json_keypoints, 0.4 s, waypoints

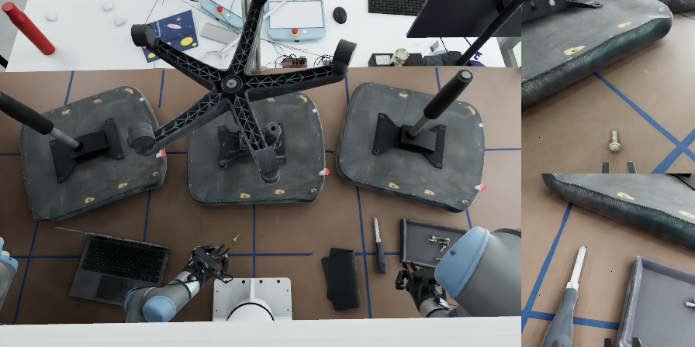R 148 -512 80, 63 -9 -77, 7 -98 17, 21. L 216 100 51, 56 -48 -67, -65 -76 0, 19. Camera 124 -29 1131, 32 0 -95, -2 -100 0
{"right": {"points": [71.6, -501.0, 172.7, 146.2, -491.3, 76.9, 149.1, -531.8, 84.0]}, "left": {"points": [148.6, 157.4, 132.1, 202.9, 84.7, 51.2, 228.3, 114.4, 51.0]}}

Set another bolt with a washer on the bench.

{"right": {"points": [87.7, -623.7, 169.6, 169.6, -636.0, 80.4, 153.8, -673.8, 80.5]}, "left": {"points": [146.6, 154.8, 123.3, 201.2, 81.7, 42.9, 226.9, 111.5, 42.8]}}
